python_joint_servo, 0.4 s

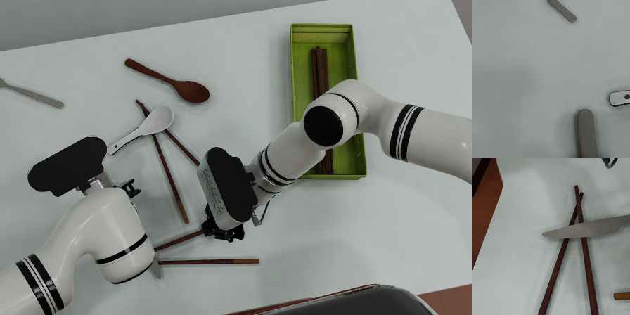R joints 51 108 -139 -53 89 51 -68, 309 27 12, -6 50 -86, 99 13 1, 6. L joints -42 -107 145 79 -14 -73 -95, 401 175 16, 48 16 -86, 32 -95 0, 15. Camera 110 33 781, 37 -9 -92, -24 -97 0
right.servo_j([0.897, 1.880, -2.418, -0.933, 1.550, 0.883, -1.192])
right.gripper.move(0.006)
left.servo_j([-0.725, -1.862, 2.526, 1.372, -0.244, -1.268, -1.651])
left.gripper.move(0.015)

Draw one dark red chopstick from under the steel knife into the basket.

right.servo_j([0.774, 1.754, -2.393, -1.029, 1.570, 0.913, -1.266])
right.gripper.move(0.000)
left.servo_j([-0.725, -1.861, 2.528, 1.370, -0.248, -1.268, -1.651])
left.gripper.move(0.000)
